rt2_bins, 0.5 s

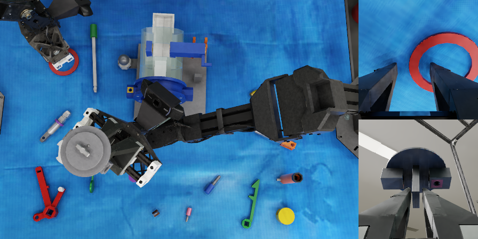R -109 105 303, -22 25 94, 63 77 -5, 7. L 167 277 12, 1 0 -100, -78 -62 -1, 27. Camera -168 -2 809, 21 -2 -98, 1 -100 2

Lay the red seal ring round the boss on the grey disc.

0 129 129 127 128 128 127 255 128 128 128 128 128 127 255
